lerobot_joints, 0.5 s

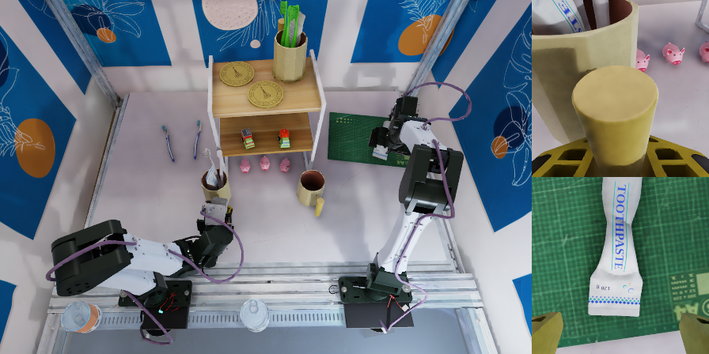R joints -13 115 84 -34 2 4, 463 -424 73, 40 -12 -91, -30 -95 0, 76. L joints -65 77 10 36 -53 -25, 229 127 90, 93 -14 -33, -15 -99 -2, 19. Camera -164 -7 960, 50 0 -87, -2 -100 -1
{"right_j1.pos": -13.4, "right_j2.pos": 114.9, "right_j3.pos": 84.2, "right_j4.pos": -33.9, "right_j5.pos": 1.6, "right_j6.pos": 4.3, "right_grip.pos": 81, "left_j1.pos": -64.8, "left_j2.pos": 76.5, "left_j3.pos": 9.9, "left_j4.pos": 35.6, "left_j5.pos": -52.6, "left_j6.pos": -25.5, "left_grip.pos": 20}

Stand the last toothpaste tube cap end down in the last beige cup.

{"right_j1.pos": -13.4, "right_j2.pos": 114.9, "right_j3.pos": 84.2, "right_j4.pos": -33.9, "right_j5.pos": 1.6, "right_j6.pos": 4.3, "right_grip.pos": 82, "left_j1.pos": -65.3, "left_j2.pos": 75.3, "left_j3.pos": 10.6, "left_j4.pos": 34.1, "left_j5.pos": -53.3, "left_j6.pos": -25.9, "left_grip.pos": 0}
